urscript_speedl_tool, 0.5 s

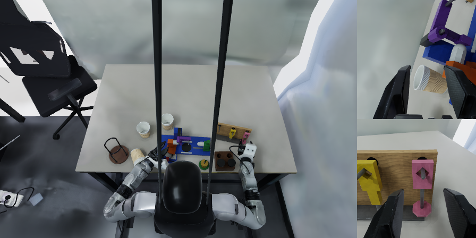R 323 961 435, 22 18 96, 97 0 -22, 38. L -76 932 404, 62 6 78, 29 91 -29, 36. Camera 1061, -1 86 51, 100 2 0

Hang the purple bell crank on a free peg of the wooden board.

speedl(in_tool([0.000, 0.000, 0.000, 0.01, 0.01, -0.01]), a=5) # right
rq_move(130) # right
speedl(in_tool([0.020, 0.016, 0.025, 0.04, 0.03, 0.43]), a=5) # left
rq_move(144) # left
